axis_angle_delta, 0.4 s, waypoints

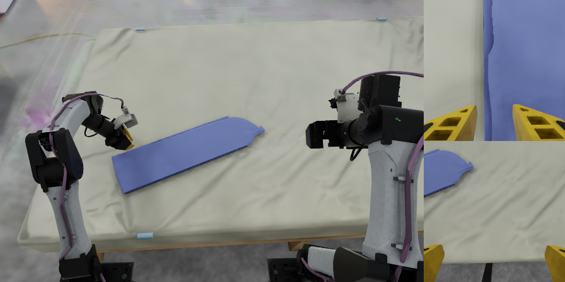R 275 -353 317, 50 -1 -87, 1 -100 1, 94. L 442 260 65, -3 -59 -81, -88 -37 30, 33. Camera -96 -43 871, 55 0 -83, -2 -100 -1

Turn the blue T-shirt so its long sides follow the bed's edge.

left position: -0.7 -0.5 -2.3; rotation: 0.19 -0.96 -0.22 1.6; gripper: 3.2
